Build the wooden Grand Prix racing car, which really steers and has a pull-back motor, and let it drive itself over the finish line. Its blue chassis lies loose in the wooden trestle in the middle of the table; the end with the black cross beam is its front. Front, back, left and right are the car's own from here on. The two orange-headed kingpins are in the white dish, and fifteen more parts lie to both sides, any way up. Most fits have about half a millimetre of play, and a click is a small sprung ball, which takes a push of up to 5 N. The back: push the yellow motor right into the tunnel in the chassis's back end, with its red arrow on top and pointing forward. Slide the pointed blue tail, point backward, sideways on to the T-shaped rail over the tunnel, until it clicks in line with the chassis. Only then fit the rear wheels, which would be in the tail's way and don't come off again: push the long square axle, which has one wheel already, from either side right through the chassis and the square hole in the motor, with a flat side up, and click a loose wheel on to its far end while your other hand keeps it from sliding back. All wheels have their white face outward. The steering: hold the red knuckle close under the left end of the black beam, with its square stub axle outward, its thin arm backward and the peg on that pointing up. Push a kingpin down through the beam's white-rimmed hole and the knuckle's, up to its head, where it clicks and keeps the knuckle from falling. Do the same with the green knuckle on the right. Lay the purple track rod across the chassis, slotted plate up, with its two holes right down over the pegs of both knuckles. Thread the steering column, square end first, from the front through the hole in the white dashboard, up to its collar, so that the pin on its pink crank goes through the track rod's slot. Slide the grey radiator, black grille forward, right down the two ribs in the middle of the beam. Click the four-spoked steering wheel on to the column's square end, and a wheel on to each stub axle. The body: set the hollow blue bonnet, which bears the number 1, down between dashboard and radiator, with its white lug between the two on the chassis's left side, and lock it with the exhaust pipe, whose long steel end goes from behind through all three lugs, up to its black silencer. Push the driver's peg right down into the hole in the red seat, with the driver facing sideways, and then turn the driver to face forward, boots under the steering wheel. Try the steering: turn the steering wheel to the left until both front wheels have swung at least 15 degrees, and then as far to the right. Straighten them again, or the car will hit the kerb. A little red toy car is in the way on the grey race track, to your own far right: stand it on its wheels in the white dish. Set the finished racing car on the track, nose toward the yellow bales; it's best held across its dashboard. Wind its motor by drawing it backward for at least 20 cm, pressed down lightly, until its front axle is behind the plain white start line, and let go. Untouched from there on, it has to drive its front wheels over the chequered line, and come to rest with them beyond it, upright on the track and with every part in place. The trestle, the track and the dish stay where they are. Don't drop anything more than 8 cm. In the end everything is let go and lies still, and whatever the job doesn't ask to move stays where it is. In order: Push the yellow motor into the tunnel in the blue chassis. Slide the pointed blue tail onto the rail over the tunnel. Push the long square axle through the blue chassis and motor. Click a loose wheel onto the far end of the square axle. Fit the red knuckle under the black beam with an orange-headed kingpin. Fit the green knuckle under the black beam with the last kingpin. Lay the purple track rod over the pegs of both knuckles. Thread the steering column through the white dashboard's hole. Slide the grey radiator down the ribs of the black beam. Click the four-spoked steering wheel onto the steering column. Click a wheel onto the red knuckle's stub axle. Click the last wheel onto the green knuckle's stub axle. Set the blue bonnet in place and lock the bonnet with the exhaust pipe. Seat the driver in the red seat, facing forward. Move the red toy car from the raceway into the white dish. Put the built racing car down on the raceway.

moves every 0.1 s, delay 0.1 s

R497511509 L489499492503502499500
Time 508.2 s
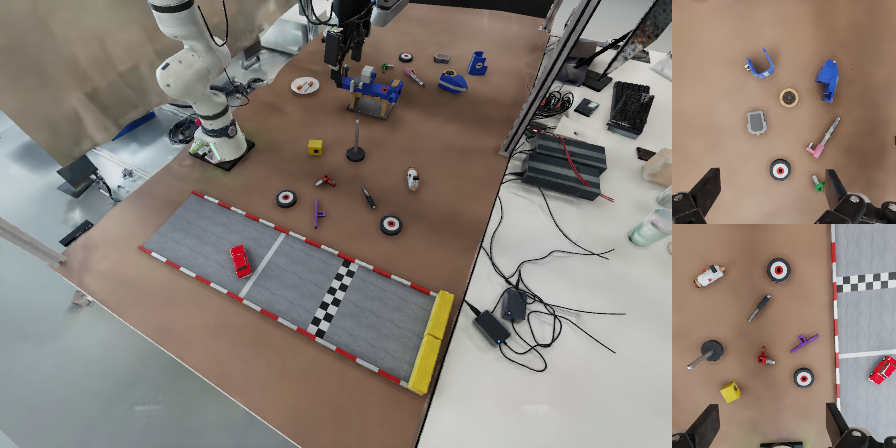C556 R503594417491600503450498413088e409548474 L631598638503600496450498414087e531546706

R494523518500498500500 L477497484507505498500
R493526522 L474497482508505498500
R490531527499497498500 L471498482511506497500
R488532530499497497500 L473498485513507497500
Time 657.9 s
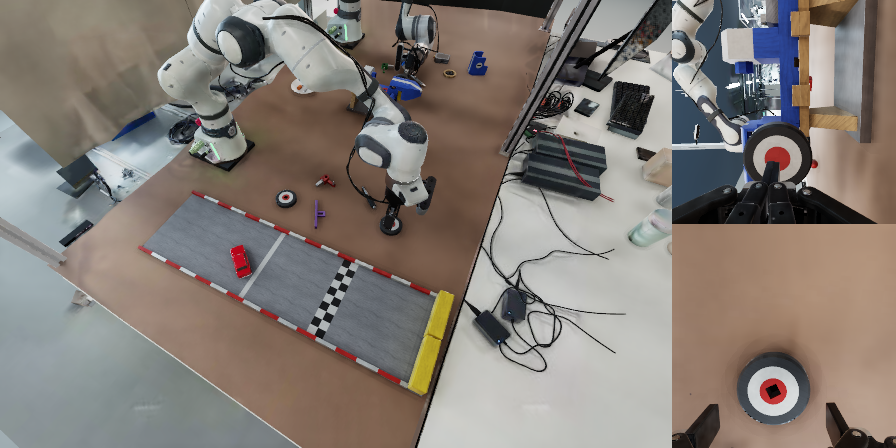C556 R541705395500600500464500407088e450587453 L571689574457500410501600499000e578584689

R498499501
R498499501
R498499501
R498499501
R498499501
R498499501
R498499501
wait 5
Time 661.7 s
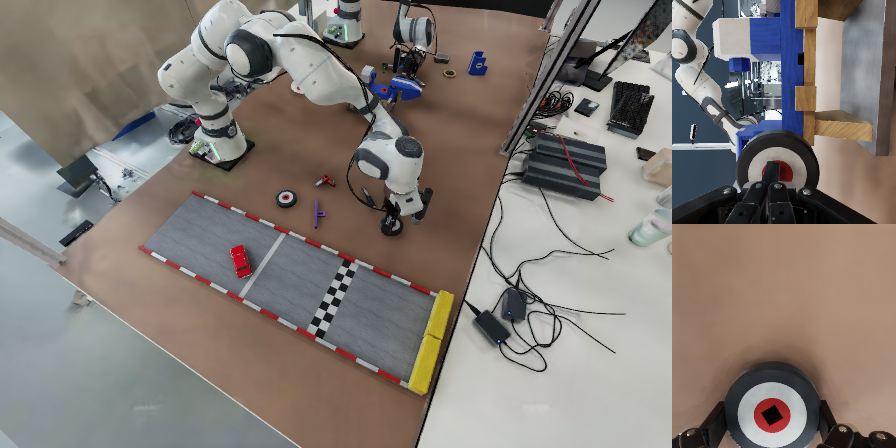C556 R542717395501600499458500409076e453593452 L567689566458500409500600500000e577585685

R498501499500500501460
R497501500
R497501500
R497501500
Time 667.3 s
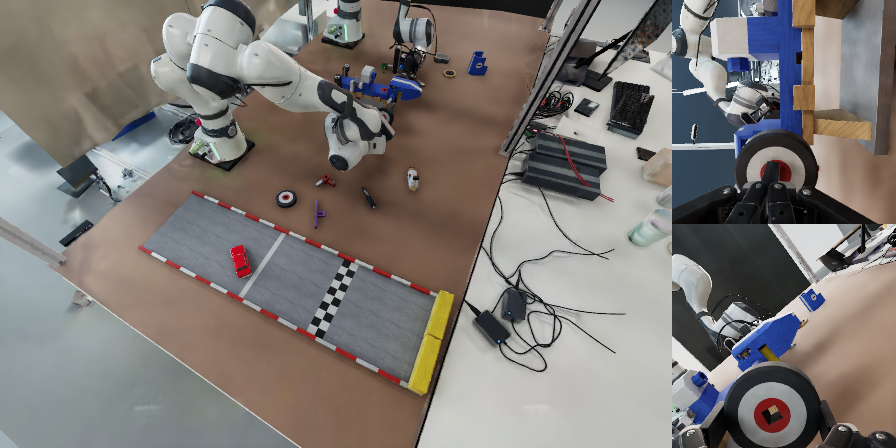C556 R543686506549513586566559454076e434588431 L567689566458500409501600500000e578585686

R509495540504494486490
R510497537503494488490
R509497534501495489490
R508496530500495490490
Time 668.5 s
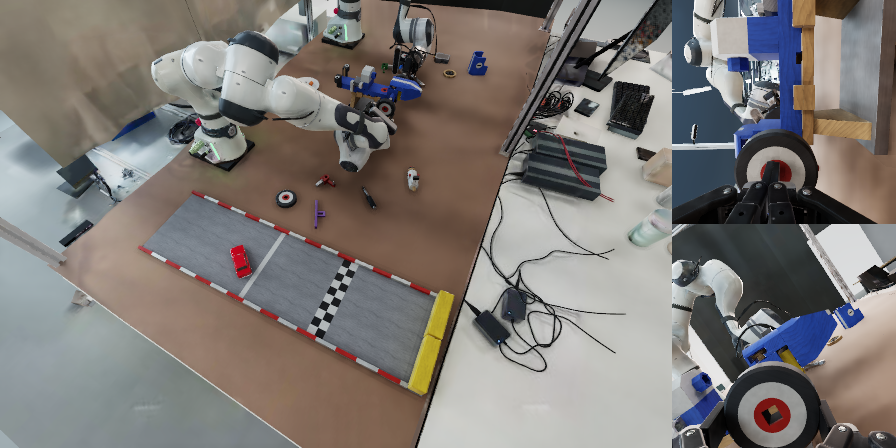C556 R547690524544497590576554464076e443605431 L567689566458500409501600500000e578585686

R503495508496498496490
R503494506495498496490
R502493504495498496490
R502493504495498496490
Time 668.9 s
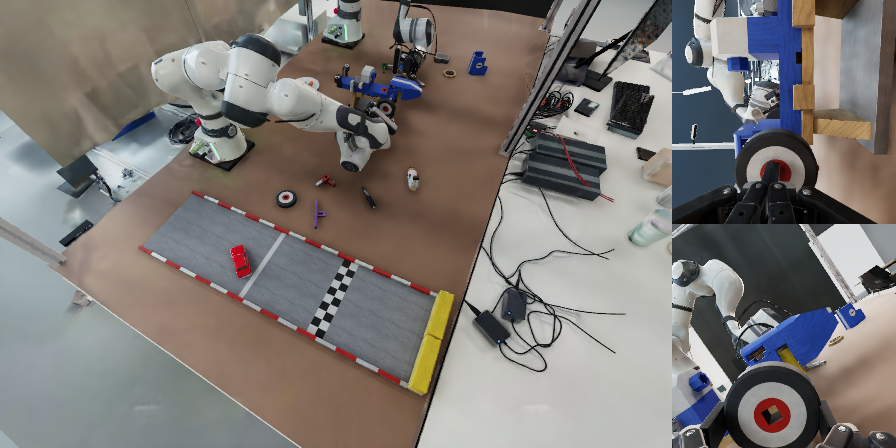C556 R548691526544496590576554465076e444607431 L567689566458500409501600500000e578585686

R501493504495498496490
R500493504495498497490
R499494503496498498490
R499497501496499500490
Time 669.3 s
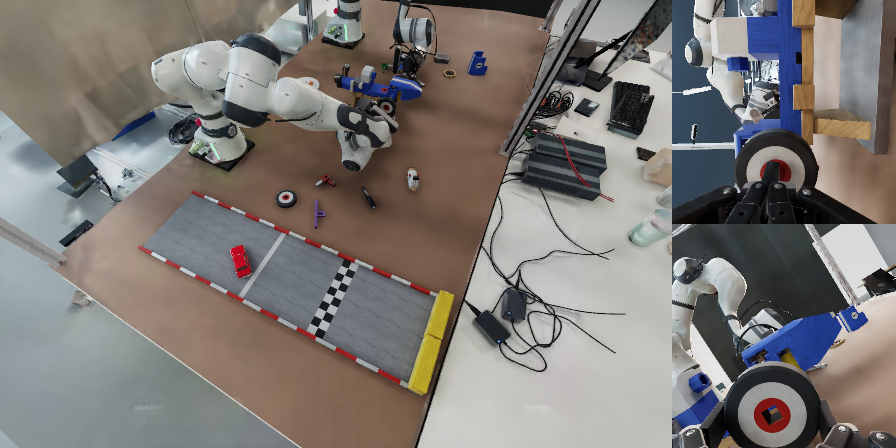C556 R548689526543496590579550465076e444606432 L567689566458500409501600500000e578585686

R498499500497499500490
R497501500
R496501500
R496502500
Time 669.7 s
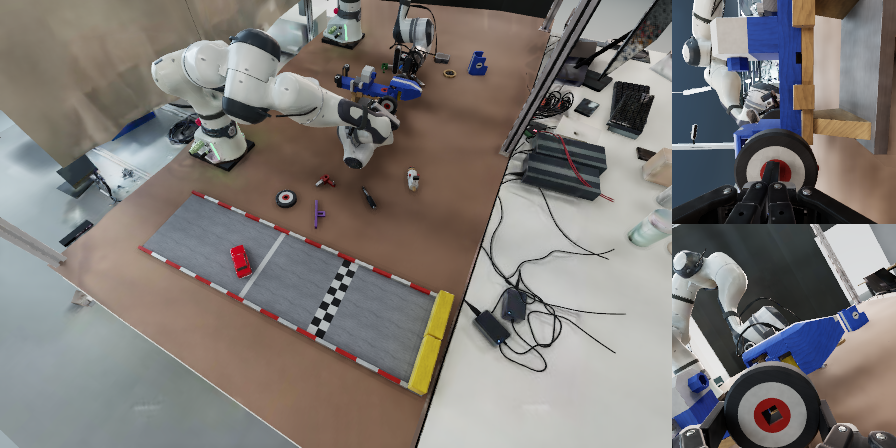C556 R549688526542498591580548464076e444604433 L567689566458500409501600500000e578585686

R496502500
R497501499
R498500498
R499500498
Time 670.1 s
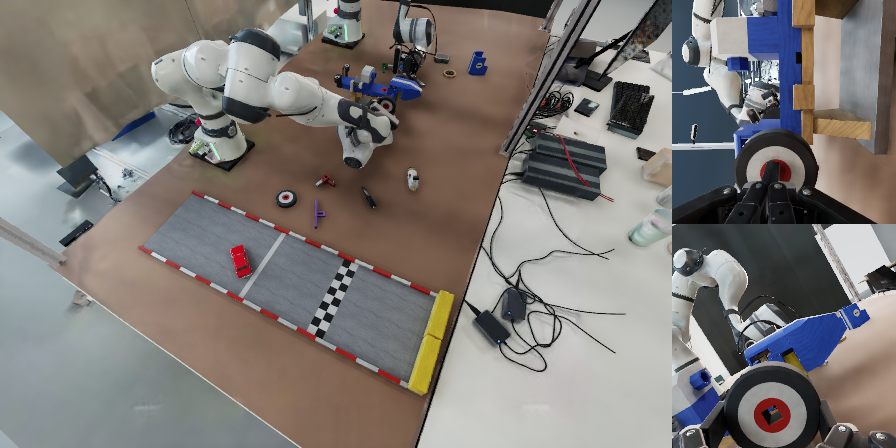C556 R548689527542499591579549464076e444604433 L567689566458500409501600500000e578585686

R500499498
R500499498
R500501501
R499503503501501501490
R500503504
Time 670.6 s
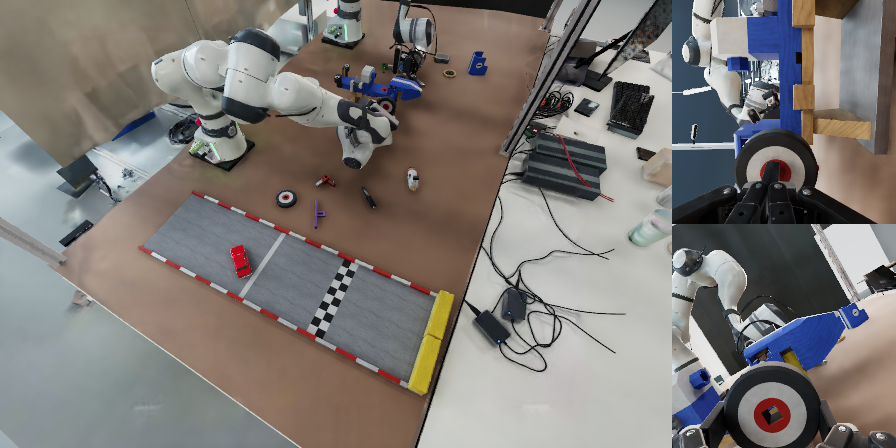C556 R548689527542499591579549464076e444604433 L567689566458500409501600500000e578585686

R501502504
R503502504
R505501505
R505501505
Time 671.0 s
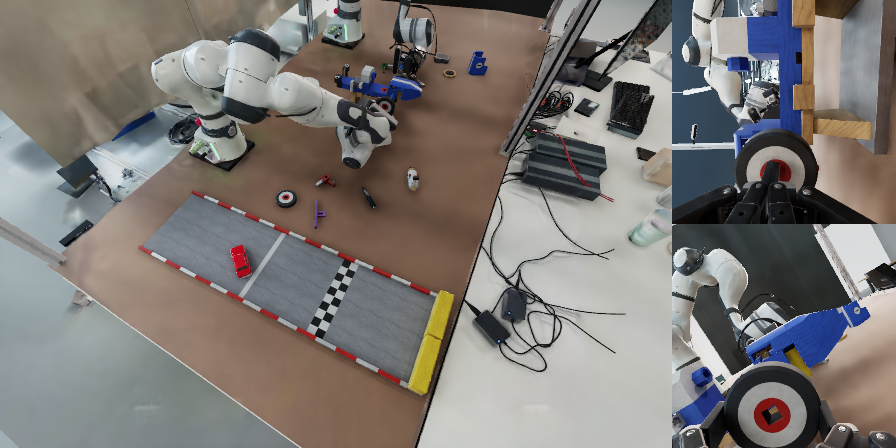C556 R547690527542499591579550464076e444604433 L567689566458500409501600500000e578585686

R505501504
R505501504
R505501504
R505501504
R505501504
R504500502
R504500500
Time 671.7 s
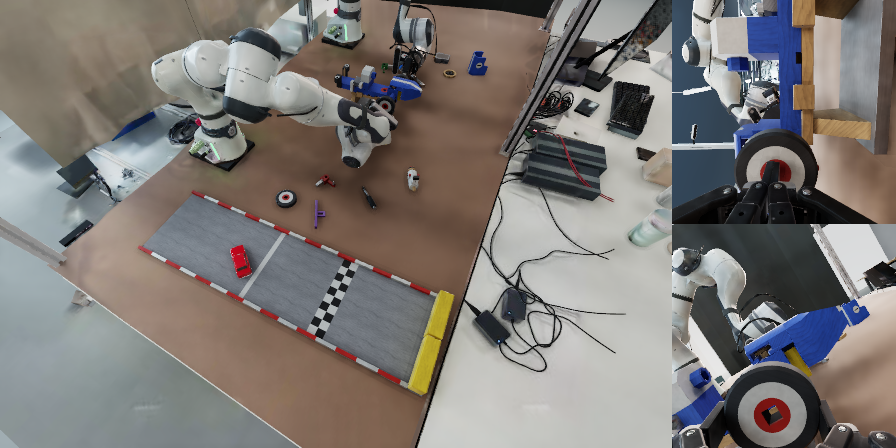C556 R547690529542499591578551464076e445604433 L567689566458500409501600500000e578585686

R504500499
R504500499
R503500499
R502500499
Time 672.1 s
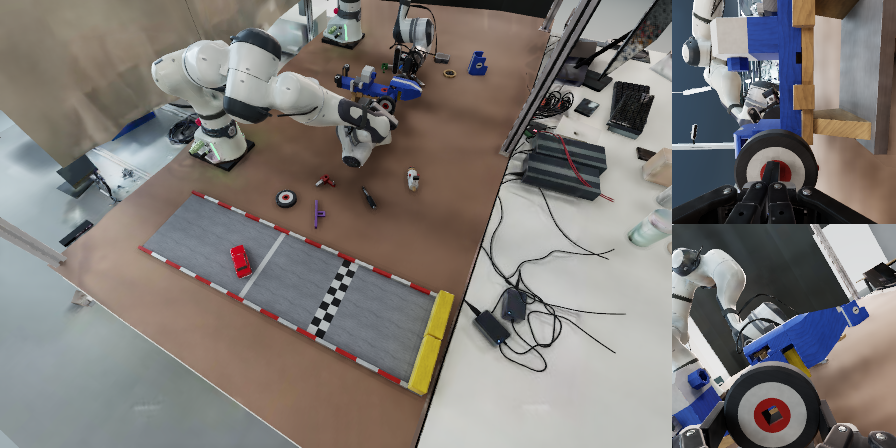C556 R548690529543499590578550463076e445605433 L567689566458500409501600500000e578585686

hold
hold
hold
hold
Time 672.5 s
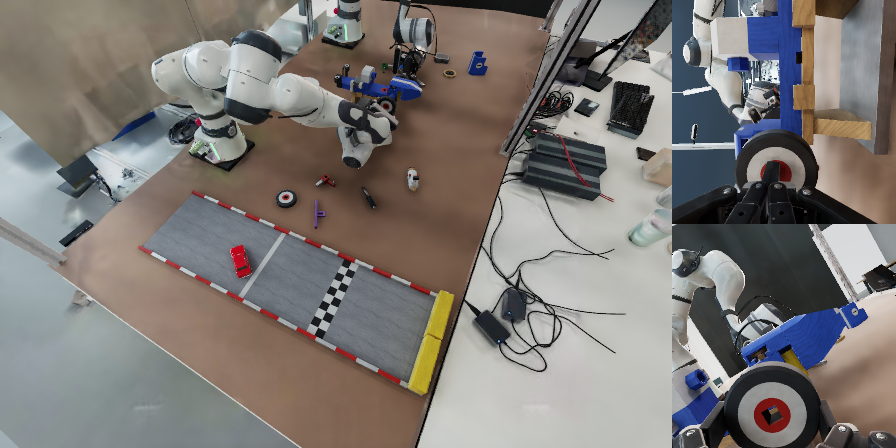C556 R548690528543498590578550463076e445605433 L567689566458500409501600500000e578585686

hold
R500499499
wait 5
R500499501
R500499502
R500499503
R501500503
R502501505
R503501508
R503502508
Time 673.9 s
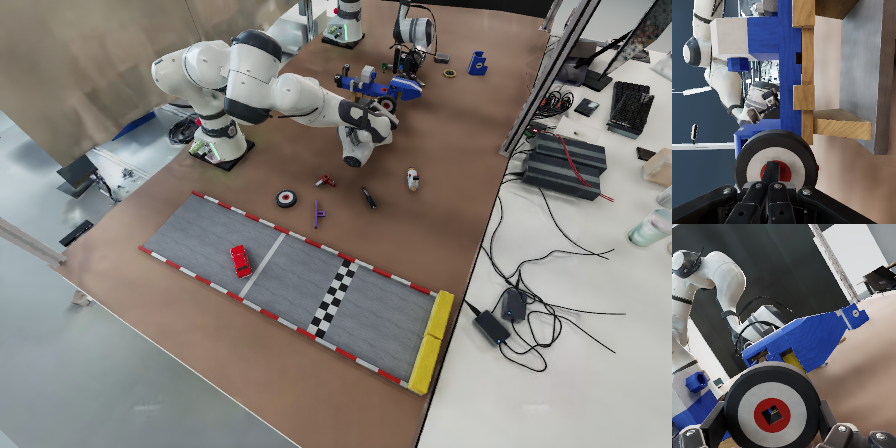C556 R549689529543498590579550463076e445605433 L567689566458500409501600500000e578585686

R503502507
R503503505
R503502504
R503502504
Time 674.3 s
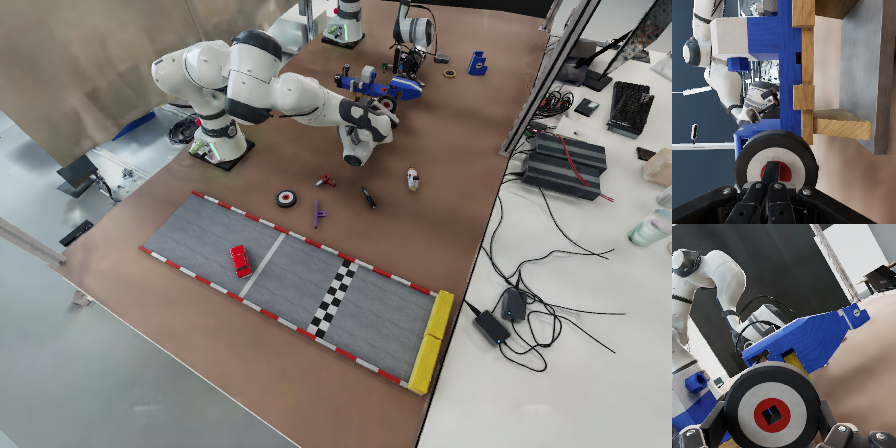C556 R549689530543498590579550463076e445605433 L567689566458500409501600500000e578585686

R502502504
R502502503
R501502503
R501501501
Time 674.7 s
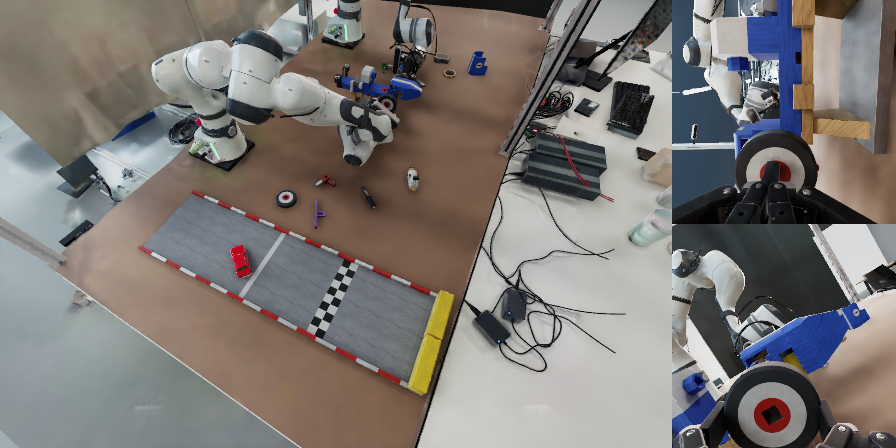C556 R549690531543498590578550463076e446606434 L568689566458500409501600500000e578585686

R500501500
hold
R499500498
R499500498
R500500503498500500490
R500499508497499501490
R501498513499497504490
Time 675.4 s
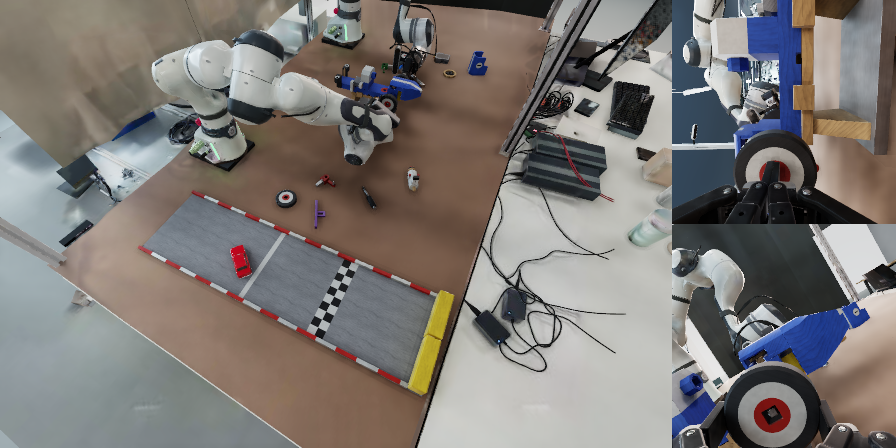C556 R550690532543499590578550463076e447606435 L567689566458500409501600500000e578585686

R501497517501494506490
R501496519502494502490
R500496519503494498490
R498497515503495497490
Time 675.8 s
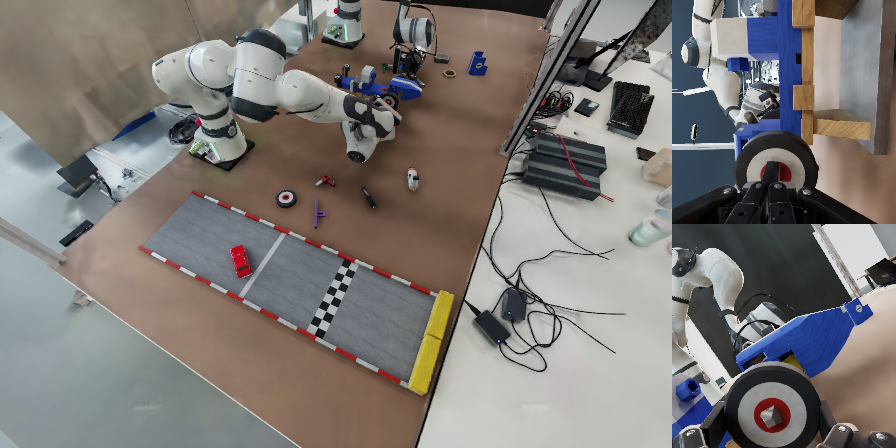C556 R551689535542499591578552465076e448606436 L567689567458500409501600500000e578585686

R496497513503497494490 L498499497
R496496512502500491490 L496498495500501501500
R496496512501501491490 L495498494
R496496512501502495490 L493497492
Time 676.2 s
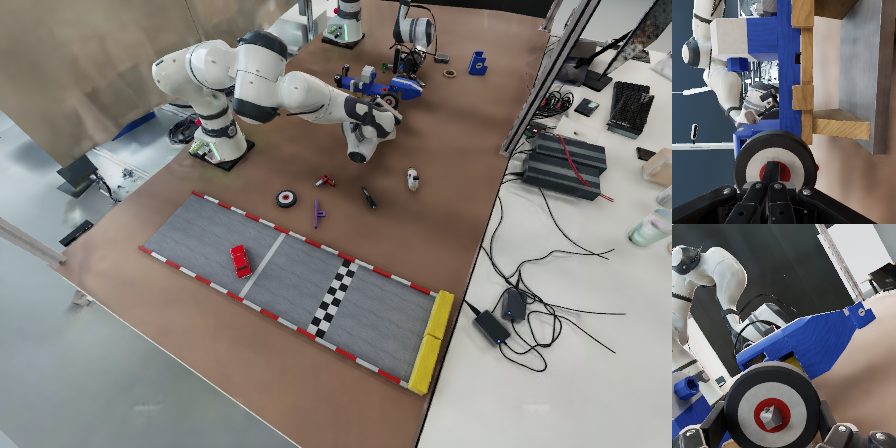C556 R552690535542497591580547464076e449607436 L567689567458500409501600500000e578586686

R496496512501503499490 L491496490499502501500
R496496512501503501490 L491496490
R496496512500501506490 L491496490
R496497512499499510490 L491496490
